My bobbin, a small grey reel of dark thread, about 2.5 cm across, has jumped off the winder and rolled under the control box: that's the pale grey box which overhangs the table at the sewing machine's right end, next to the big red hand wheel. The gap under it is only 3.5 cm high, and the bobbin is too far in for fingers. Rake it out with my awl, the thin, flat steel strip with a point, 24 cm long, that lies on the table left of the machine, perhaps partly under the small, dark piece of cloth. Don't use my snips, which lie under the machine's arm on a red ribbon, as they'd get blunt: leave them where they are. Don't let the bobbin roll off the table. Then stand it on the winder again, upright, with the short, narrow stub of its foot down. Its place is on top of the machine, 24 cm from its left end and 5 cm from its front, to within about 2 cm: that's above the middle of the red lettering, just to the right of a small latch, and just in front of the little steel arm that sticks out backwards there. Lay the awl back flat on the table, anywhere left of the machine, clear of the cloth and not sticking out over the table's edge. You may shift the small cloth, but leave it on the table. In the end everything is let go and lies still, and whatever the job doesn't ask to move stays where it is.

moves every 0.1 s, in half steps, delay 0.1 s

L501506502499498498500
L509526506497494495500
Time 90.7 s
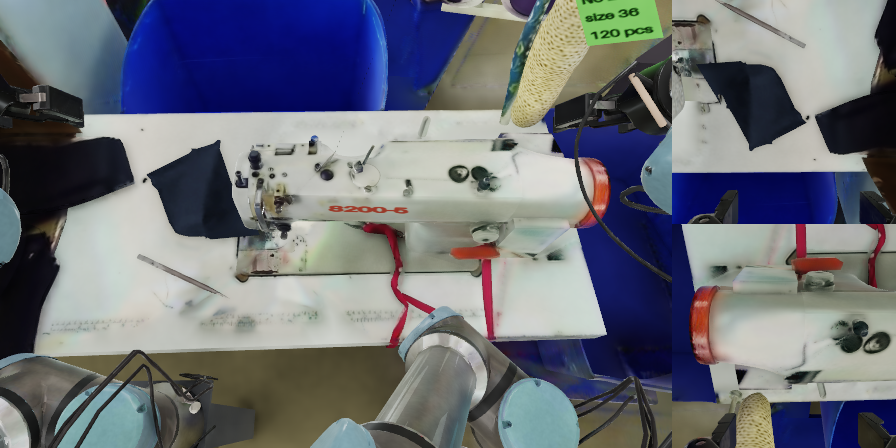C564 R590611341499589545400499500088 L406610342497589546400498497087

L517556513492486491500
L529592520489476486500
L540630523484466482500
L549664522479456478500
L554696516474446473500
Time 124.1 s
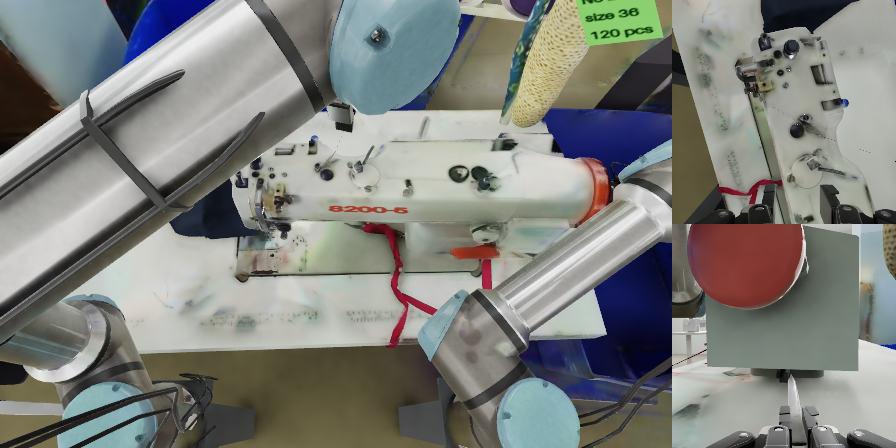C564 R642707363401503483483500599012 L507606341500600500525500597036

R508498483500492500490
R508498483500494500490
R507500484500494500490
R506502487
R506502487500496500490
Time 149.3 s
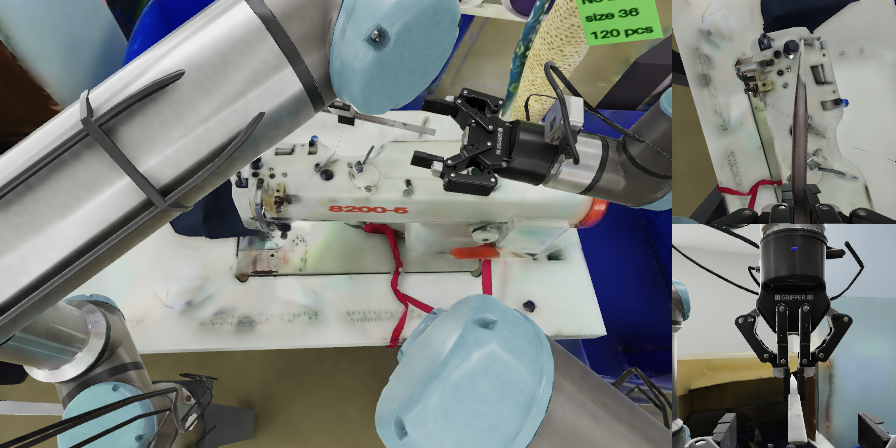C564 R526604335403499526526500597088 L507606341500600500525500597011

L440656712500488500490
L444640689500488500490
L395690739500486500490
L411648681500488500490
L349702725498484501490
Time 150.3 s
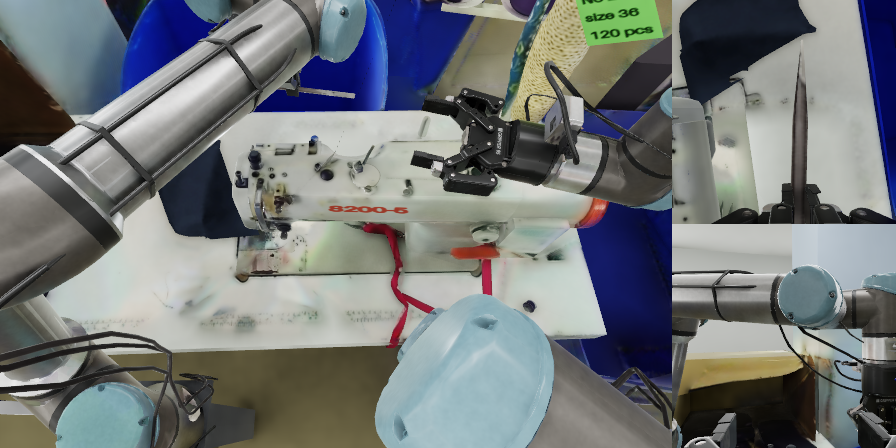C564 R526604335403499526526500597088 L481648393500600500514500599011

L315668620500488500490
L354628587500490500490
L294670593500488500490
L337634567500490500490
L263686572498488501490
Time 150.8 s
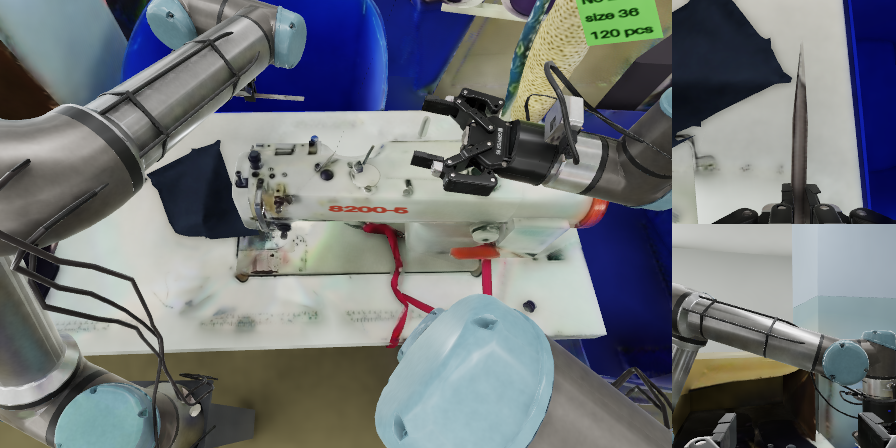C564 R526604335403499526526500597088 L455672411500600500508500600011

L310648550498490501490
L270674542498488501490
L325632525500492500490
L315636515500490500490
L346614505500492500490
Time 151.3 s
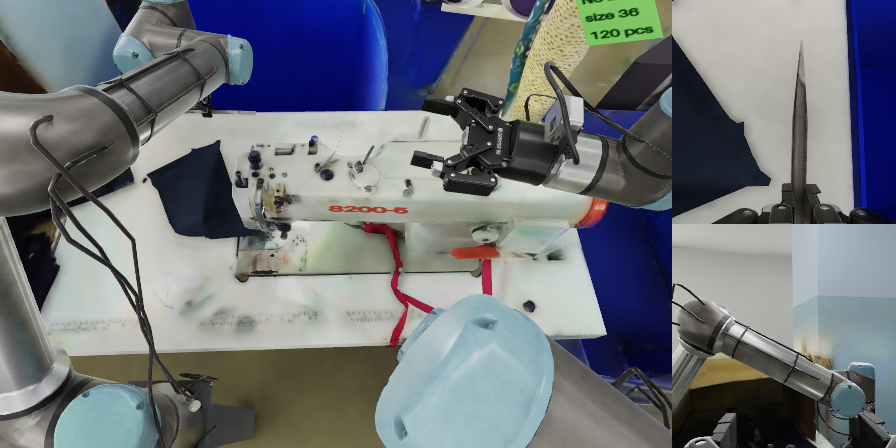C564 R526604335403499526526500597088 L424695419500600500502500600011

L386584502
L426556498
L460532499
L480518498
L490510499
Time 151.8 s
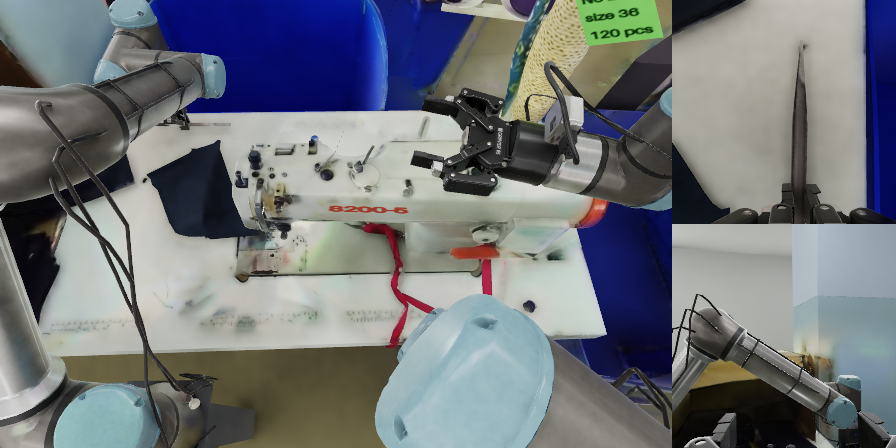C564 R526604335403499526526500597088 L408707420500600500499500600011

L495506499
L496504498
hold
hold
hold
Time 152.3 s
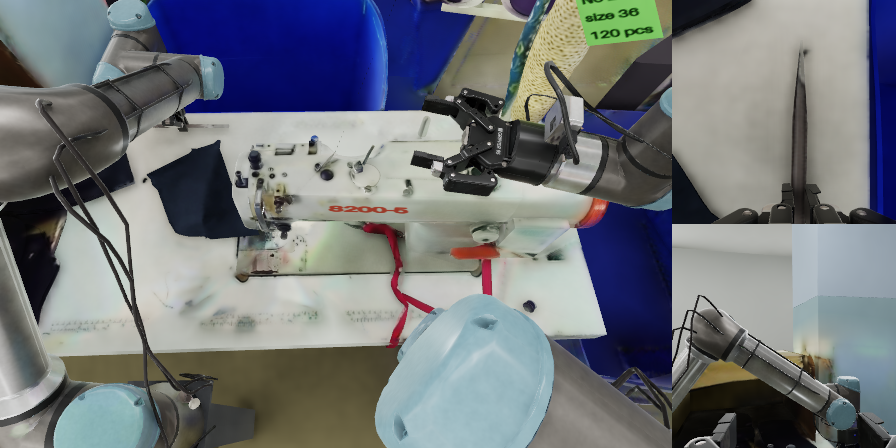C564 R526604335403499526526500597088 L407708419500600500499500600011

L503502501
L503504501
L503506501
L503508501
L503508501
L503508501
L503508501
L503508501
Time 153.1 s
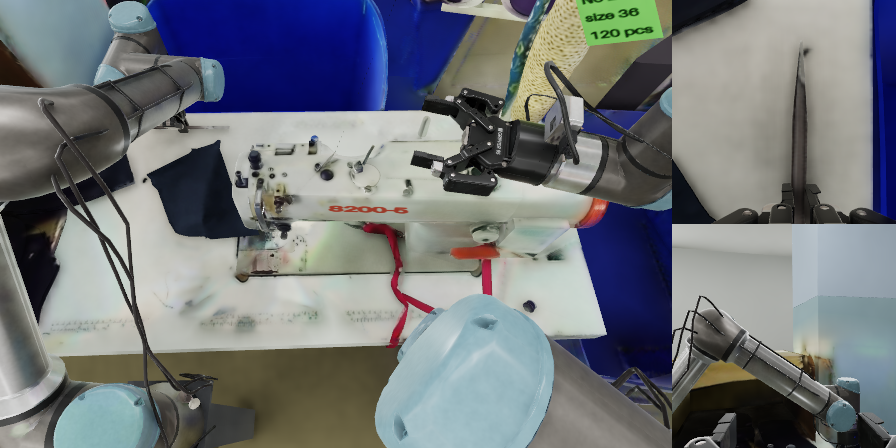C564 R526604335403499526526500597088 L407709419500600500499500600011

L503508501
L503508501
L503506501
L503506501
L503506501
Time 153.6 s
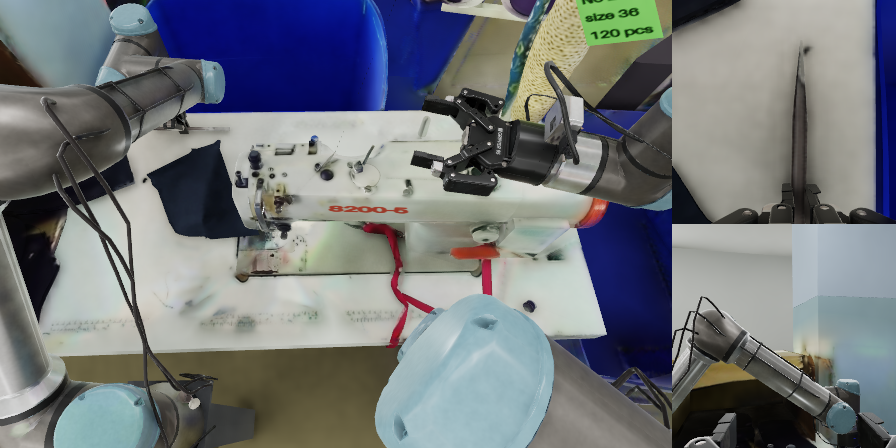C564 R526604335403499526526500597088 L407710419500600500499500600011

L503506501
L503504501500500500522
L503502501500500500522
L503502501500500500522
L503500501500500500522
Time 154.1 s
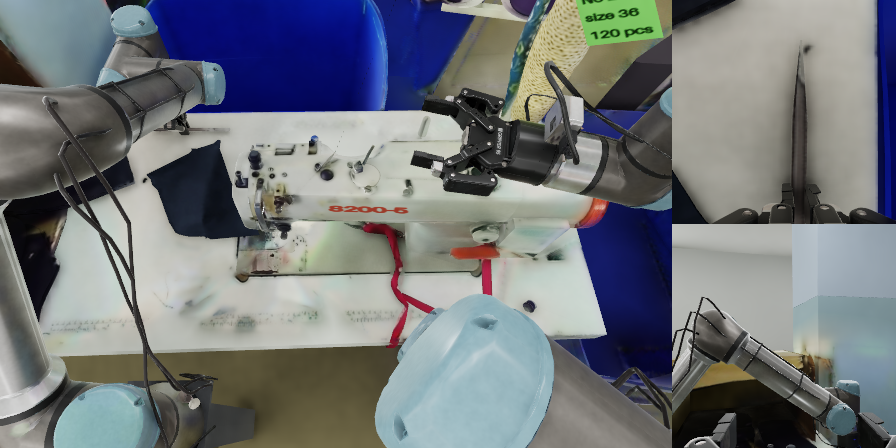C564 R526604335403499526526500597088 L407711419500600500499500600020

L503500501500500500514
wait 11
L498484501
L498470501
L496434493
L492398486
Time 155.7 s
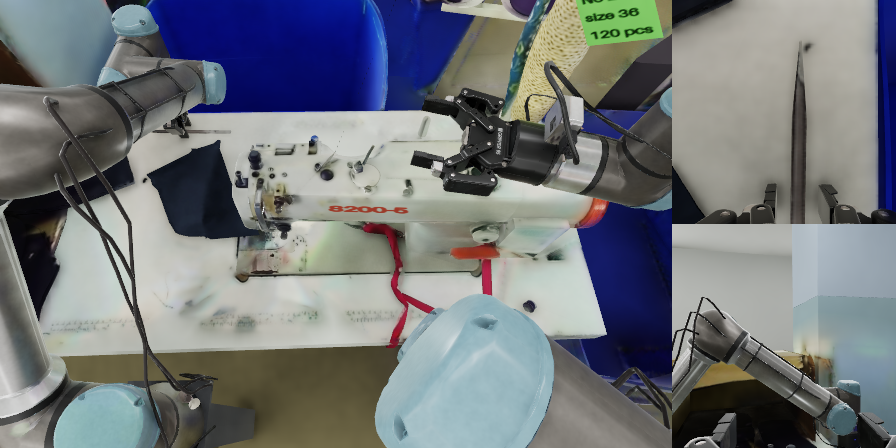C564 R526604335403499526526500597088 L408710419500600499499501600034

L487374475
L484358465
L481348458
L480342451
L479338450
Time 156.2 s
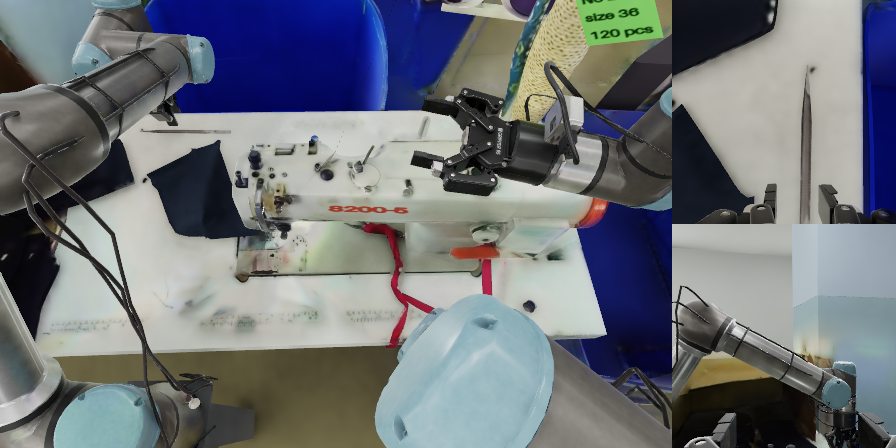C564 R526604335403499526526500597088 L406693415500600499499501600034

L478338448
L482360455
L483384461
L489420474
L492448484
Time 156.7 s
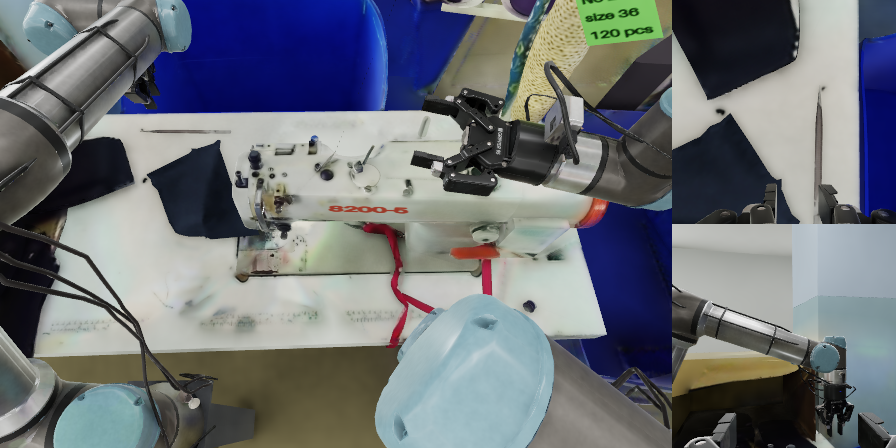C564 R526604335403499526526500597088 L403671408500600499499501600034

L495470491
L497484495
L498490497
L499494498
L499494498
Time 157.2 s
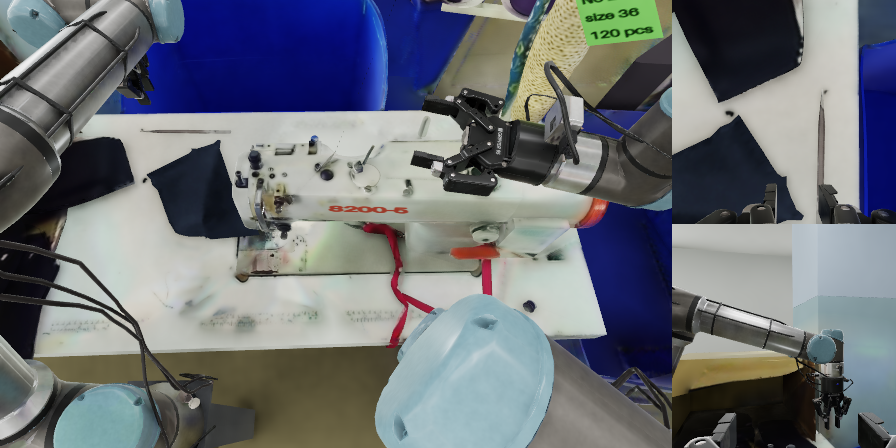C564 R526604335403499526526500597088 L403667407500600499499501600034

L500498500
hold
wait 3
R506502499
R527514498504500495500
R557532493508498486500
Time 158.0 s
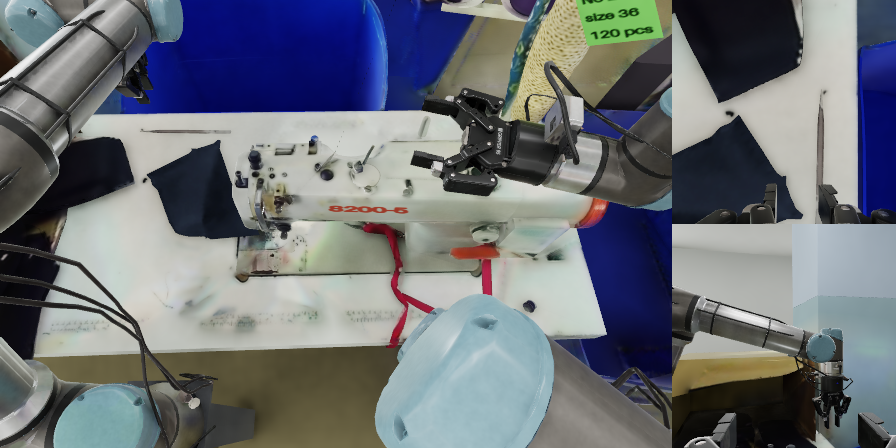C564 R526604335403499526526500597088 L403666407500600500499500600034

R596558488513498476500
R636586478513498464500
R676614465510500452500
R713642450505502439500
R674616455501502448500
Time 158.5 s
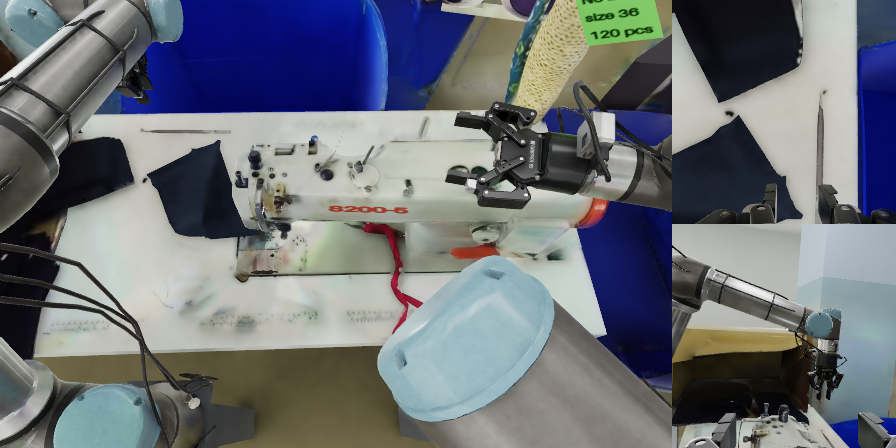C564 R542613333404511525524491597088 L403666407500600500499500600034

R697632439492504441500
R718642419484508435500
R678614431485508448500
R702624409478512441500
R715624388470516439500
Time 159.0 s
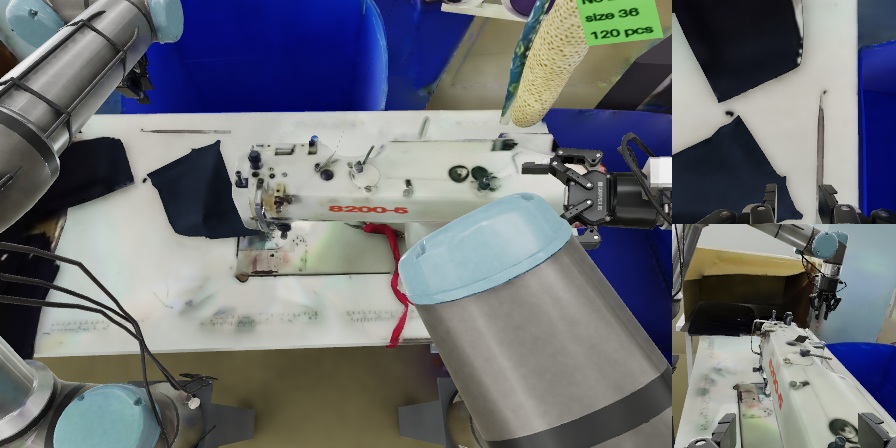C564 R571633324412540526523487596088 L403666407500600500499500600034

R673598406474514450500
R681596390469518449500
R671586381466520453500
R660576382467520457500
R628558399472518466500
